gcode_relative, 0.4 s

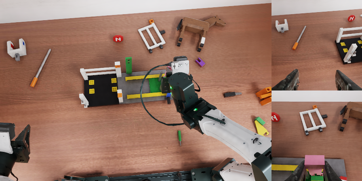R 381 -104 163, 88 4 -48, 4 -100 -2, 19. L 186 379 256, 89 -13 -45, -14 -99 0, 40. Camera 49 61 910, 33 -4 -94, -8 -100 1

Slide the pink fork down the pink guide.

T1 G91 G1 X0.0 Y0.0 Z-0.3 A0.0 B0.1 C0.1 S6.1
T2 G91 G1 X0.0 Y0.0 Z0.0 A0.0 B0.0 C0.0 S40.0
